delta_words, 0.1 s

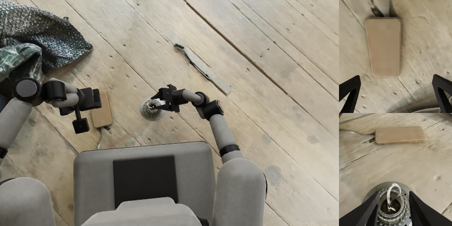R -4 902 218, -88 47 -11, -13 -2 99, 37. L -251 833 186, 1 100 -1, -97 0 -23, 89. Camera 971, 6 98 19, 100 -6 0

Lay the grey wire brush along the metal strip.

R right 27 up 23 away 3 tipnear 1 cw 1 open 1 L right 0 open 1
